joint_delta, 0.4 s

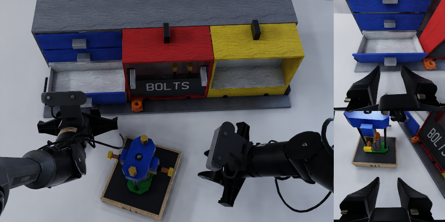R joints 26 89 -37 69 32 -108, 245 -64 74, 21 63 -75, 96 -27 4, 40. L joints -27 101 -32 -43 -33 18, 378 209 52, 81 6 -58, 6 -100 -1, 45. Camera -9 17 755, 48 0 -88, 1 -100 0

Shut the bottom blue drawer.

R500510494506502492501 L546573416563519477501
